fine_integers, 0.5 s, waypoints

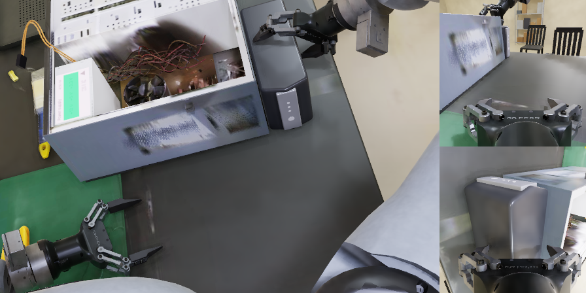R 592 -242 102, 36 65 -67, 3 71 70, 102. L 365 50 13, 27 -91 -31, -96 -28 0, 102. Camera -69 -189 865, 54 9 -84, -17 -96 -21
59245,-24170,10183,2307,25942,10512,10180,36477,4982,1293,16719,-12530,12163,10180

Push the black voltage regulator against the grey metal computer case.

59236,-26041,13526,2245,25894,10659,10180,36454,4972,1296,16740,-12520,12172,10180
